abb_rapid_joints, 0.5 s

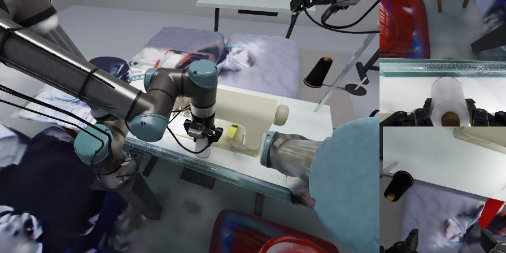R joints 76 -127 112 -103 -83 -12, 369 -286 430, 49 1 -87, -1 100 0, 88. L joints -4 -103 137 -124 -90 281, 107 27 102, 0 0 -100, 26 97 0, 52. Camera -269 11 664, 62 10 -78, 10 -99 -5
T_ROB_R: MoveAbsJ [76.5,-126.5,111.7,-103.5,-82.8,-12.4], vmax, fine, tool0;
T_ROB_R: g_MoveTo 87.5;
T_ROB_L: MoveAbsJ [-4.4,-102.8,136.7,-124.0,-90.1,280.9], vmax, fine, tool0;
T_ROB_L: g_MoveTo 51.9;

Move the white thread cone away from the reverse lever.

T_ROB_L: MoveAbsJ [-2.8,-104.5,141.9,-127.5,-90.1,282.5], vmax, fine, tool0;
T_ROB_L: g_MoveTo 11.3;
